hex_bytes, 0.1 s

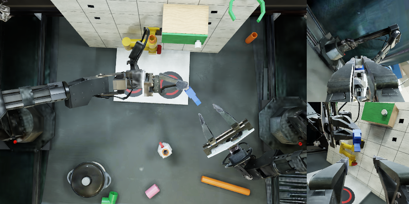R 147 716 36, -60 -23 76, 79 -27 55, 40. L 75 680 110, 100 -1 2, 0 -94 -35, 11. Camera 949, -1 100 9, 100 1 0

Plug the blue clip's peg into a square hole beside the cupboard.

80A7DD81281A80580469E7FC7FE805800800800FFF
